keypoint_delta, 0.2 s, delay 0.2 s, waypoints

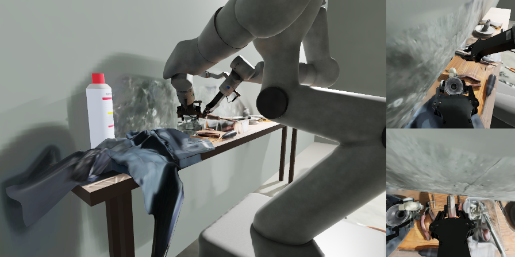R 58 116 991, -53 74 42, 53 -11 84, 26. L -12 113 871, 7 58 81, 100 -1 -8, 52. Camera 200, 0 18 98, 100 0 0

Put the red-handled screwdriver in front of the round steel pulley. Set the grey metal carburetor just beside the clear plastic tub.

R505494500512495523485501479 L499494500460498504542498498
